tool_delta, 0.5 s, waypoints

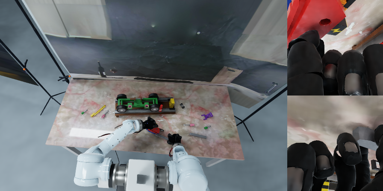R 197 1265 391, -47 86 18, -41 -3 -91, 12, tips -23 -129 201, -1 -152 184, -7 -127 125, 12 -123 117, 18 -112 91. L 90 1222 467, 49 84 -24, 73 -23 65, 0, tips 8 140 202, 14 135 183, 4 121 123, 13 120 110, 29 119 94. Camera 1274, 0 84 54, 100 0 0

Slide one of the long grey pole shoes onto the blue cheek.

R492502505500500500488t500500500i500500500m500500500 L504493506503501499500i500500500l500500500
